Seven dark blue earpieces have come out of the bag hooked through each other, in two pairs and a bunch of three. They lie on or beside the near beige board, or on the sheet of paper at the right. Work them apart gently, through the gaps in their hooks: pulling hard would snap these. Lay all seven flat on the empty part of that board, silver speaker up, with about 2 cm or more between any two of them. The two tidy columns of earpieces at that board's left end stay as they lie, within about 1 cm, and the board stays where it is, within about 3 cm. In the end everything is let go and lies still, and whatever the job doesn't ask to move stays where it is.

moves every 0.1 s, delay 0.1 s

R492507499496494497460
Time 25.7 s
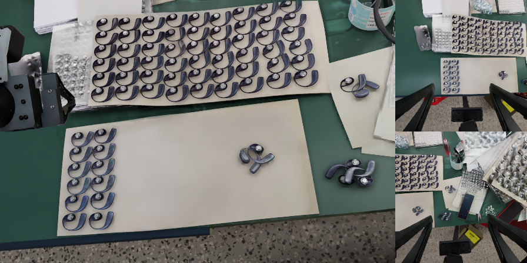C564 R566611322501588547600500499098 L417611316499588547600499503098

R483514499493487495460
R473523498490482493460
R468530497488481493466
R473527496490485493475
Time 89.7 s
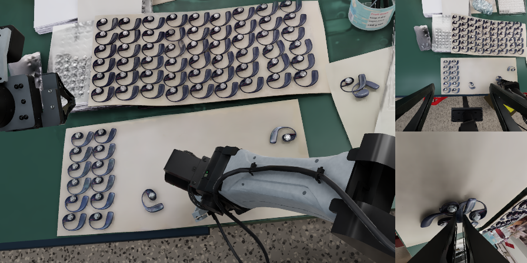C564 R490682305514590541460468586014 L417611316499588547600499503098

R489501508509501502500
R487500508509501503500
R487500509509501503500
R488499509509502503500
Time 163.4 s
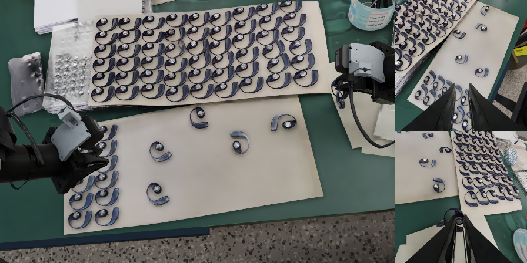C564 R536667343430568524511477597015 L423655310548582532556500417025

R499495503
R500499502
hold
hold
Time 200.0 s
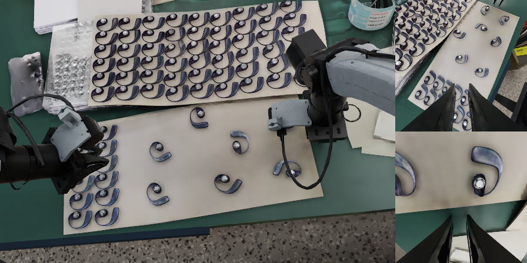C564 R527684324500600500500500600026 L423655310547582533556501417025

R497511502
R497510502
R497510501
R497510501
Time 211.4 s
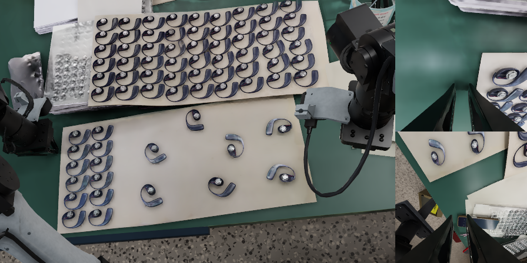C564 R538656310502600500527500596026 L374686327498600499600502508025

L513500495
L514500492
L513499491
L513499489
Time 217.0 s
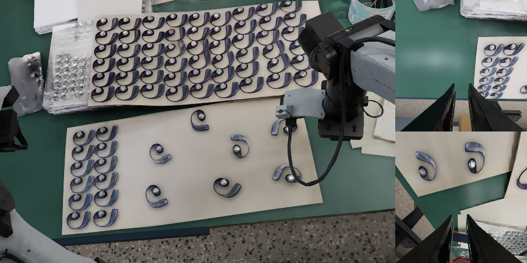C564 R531668318503600497517502599026 L372661321499600500600501507024

R482522517502491502500
R484521515502492502500
R486517513502493502500
R489510510502494502500
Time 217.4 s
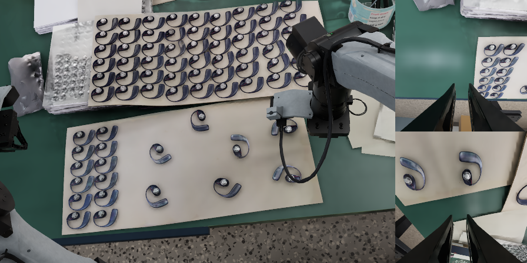C564 R527675323503600498511501599026 L372661321499600500600501507024

R491509506501495501500
R493509503501495501500
R494510502500496501500
R495511501500496501500
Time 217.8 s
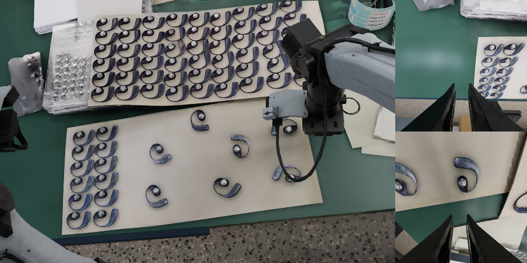C564 R526678325502600500509500600026 L372661321499600500600501507024

R496512499499496501500
R497513498499496501500
R497512496499496500500
R498510494498497500500
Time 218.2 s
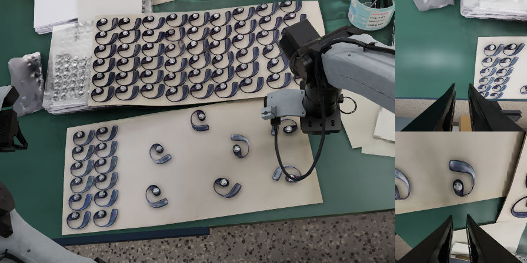C564 R525680327501600502507498600026 L372661321499600500600501507024

R499508492498497500500
R499507492498497500500
R499507492497497500500
R499506492497497500500
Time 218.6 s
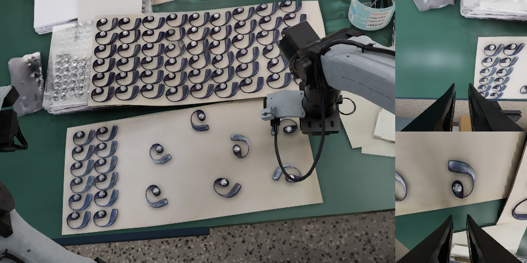C564 R525681327501600502507498600026 L372661321499600500600501507024

R499505493498498500500
R499504494
R499502497
hold
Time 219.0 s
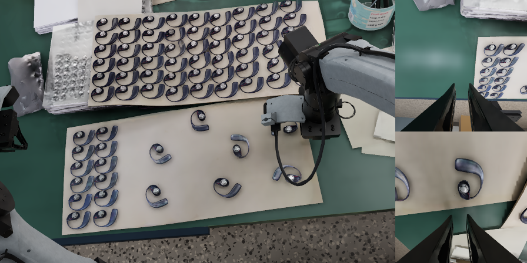C564 R525682325502600500505500600026 L372661321499600500600501507024

hold
R500502501
R500505501
R500506500
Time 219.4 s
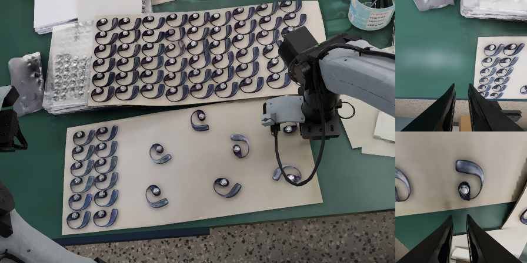C564 R524683326501600501504499600026 L372661321499600500600501507024

R501508499
R501508500
R501508500
R500508501
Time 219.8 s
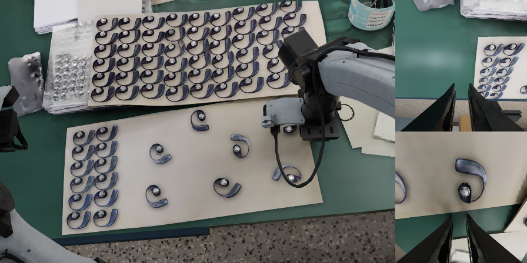C564 R524685325501600500504500600026 L372661321499600500600501507024

R501507500
R500500500
hold
R500499500
R500498500
R501497500
R501497500
R501497500
R498498498
R495499496
R494499494
R493498492
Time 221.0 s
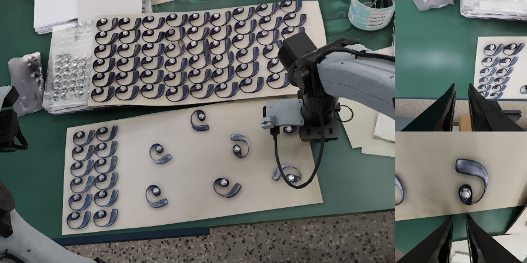C564 R524685325501600500503500600026 L372661321499600500600501507024

R496499493
R496499492
R501498494
R504498495
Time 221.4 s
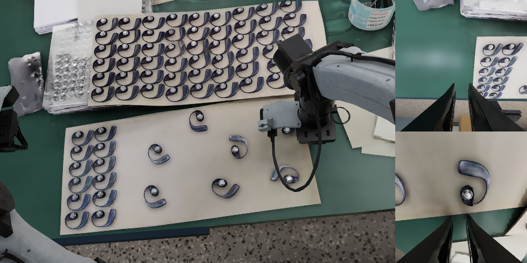C564 R523685324502600501503499600026 L372661321499600500600501507024

R507498496
R509498497
R511495497
R513493497
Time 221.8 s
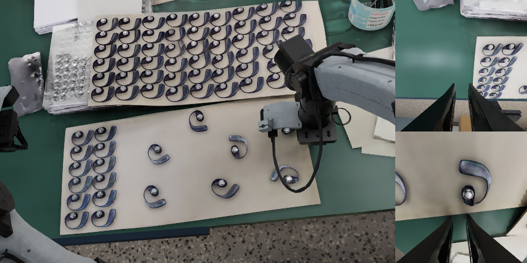C564 R523685324501600501503499600026 L372661321499600500600501507024

R512493497
R509493497
R507493497
R506493498
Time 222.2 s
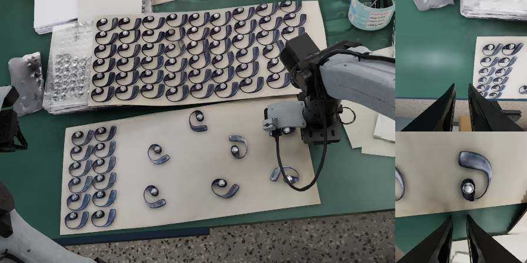C564 R525685324500600500503500600026 L372661321499600500600501507024

R506493498
R506493498
R505493498
R503495500
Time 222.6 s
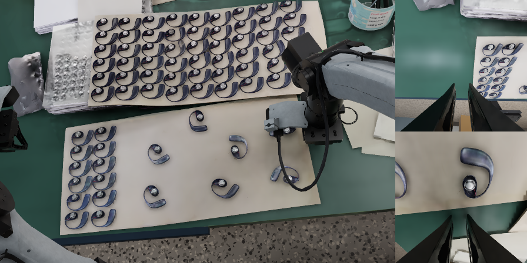C564 R526684323501600499504501600026 L372661321499600500600501507024

R502498500
hold
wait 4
R500492501
R500483501
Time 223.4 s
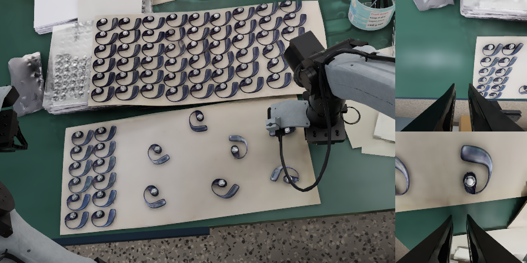C564 R526683323501600500504500600026 L372661321499600500600501507024

R509464492500503500500
R517447485501506501500
R525436477501508501500
R528435471500510500500
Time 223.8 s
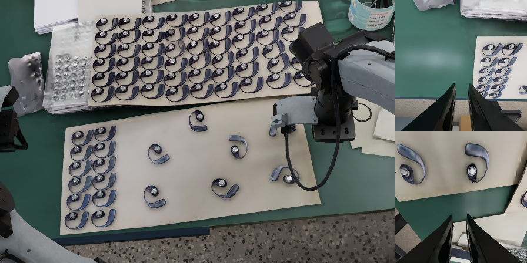C564 R530673320501600501507499600026 L372661321499600500600501507024

R523449473497510499500
R519463476495510499500
R511481484495508499500
R505491491496505499500
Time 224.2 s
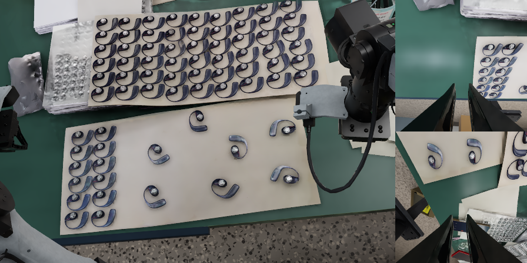C564 R538657313501600501516499599026 L372661321499600500600501507024

R500495496498503500500
R498496501
R498496503
R497496504
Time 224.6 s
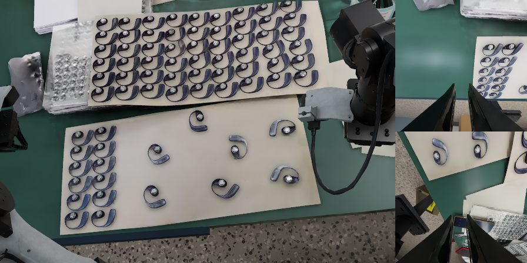C564 R539656311502600499517501599026 L372661321499600499600501507024

R497496503
R498498502
hold
hold
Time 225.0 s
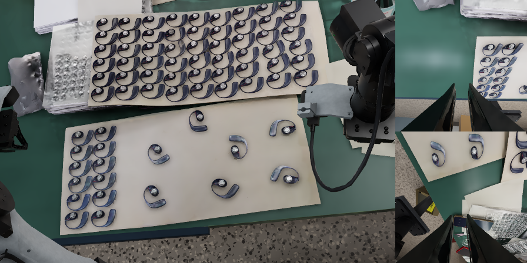C564 R538655312501600500519500598026 L372661321499600499600501507024

hold
hold
hold
hold
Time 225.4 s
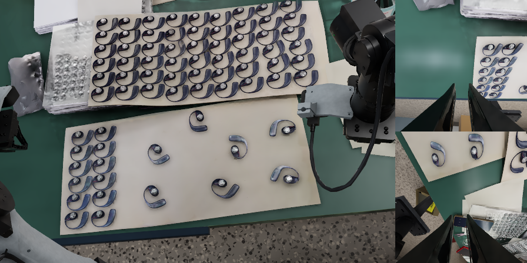C564 R538655312501600500519500598026 L372661321499600500600501507024

hold
hold
hold
hold
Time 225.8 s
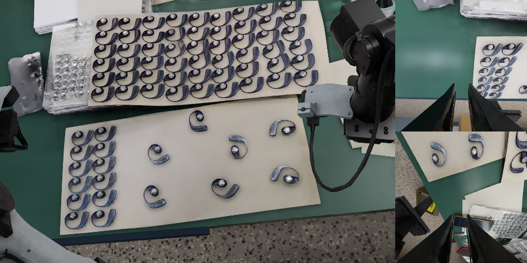C564 R538655312501600500519500598026 L372661321499600500600501507024

hold
hold
hold
